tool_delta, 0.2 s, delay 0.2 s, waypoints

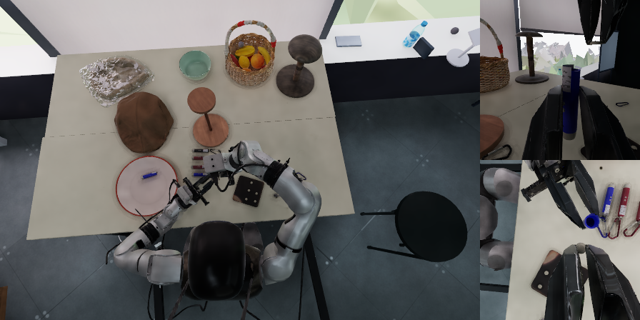R -53 794 201, -47 87 -13, -20 4 98, 7. L -88 842 200, 75 -24 62, 64 -1 -77, 12. Camera 989, 1 95 30, 100 -1 0

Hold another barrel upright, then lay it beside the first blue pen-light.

R504503496497501499493 L504505501498500499488
